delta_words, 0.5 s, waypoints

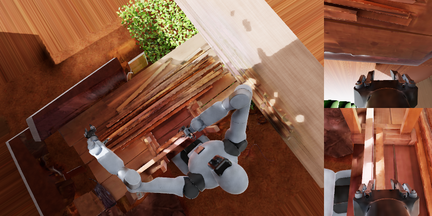R 144 1390 -37, -35 90 -25, -59 0 81, 44. L -622 1344 25, -55 66 51, -67 1 -74, 46. Camera 1531, -1 99 13, 100 1 0

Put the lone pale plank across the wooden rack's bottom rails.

R right 0 tipaway 0 open 2 L left 15 up 10 near 11 tipleft 1
